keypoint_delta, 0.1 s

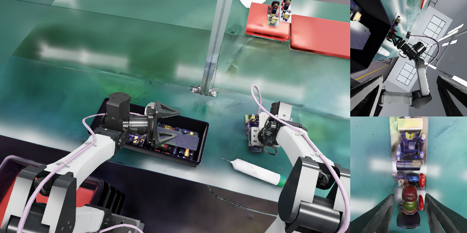R 327 777 304, 3 96 26, 99 0 -10, 49. L -3 605 289, 97 19 11, 12 -86 49, 87. Camera 814, 0 89 47, 100 0 0

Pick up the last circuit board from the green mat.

R500500500505500499495500501 L500500500501496502499504498
